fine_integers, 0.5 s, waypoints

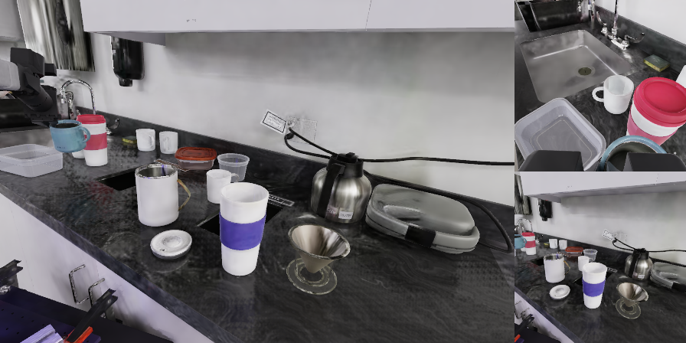R 378 437 165, 50 76 -42, 84 -55 1, 8. Camera 20 -492 348, 83 45 -34, 50 -86 8
37817,43662,16464,-20120,-10994,-12977,810

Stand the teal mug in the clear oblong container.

34132,49736,19793,-18791,-10984,-13751,0
